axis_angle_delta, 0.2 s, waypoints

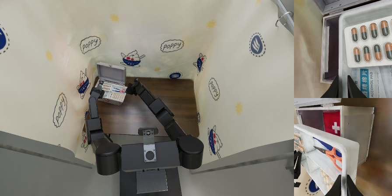R 573 149 165, 18 69 -70, -23 -66 -71, 7. L 596 384 167, 64 13 -76, -30 -86 -40, 12. Camera -112 20 1296, 48 -3 -88, -7 -100 0

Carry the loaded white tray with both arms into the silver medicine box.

right position: -0.1 0.4 -0.7; rotation: 0.54 0.83 -0.15 0.7; gripper: 0.0
left position: 0.1 0.3 -0.8; rotation: 0.66 0.73 0.17 0.9; gripper: 0.0
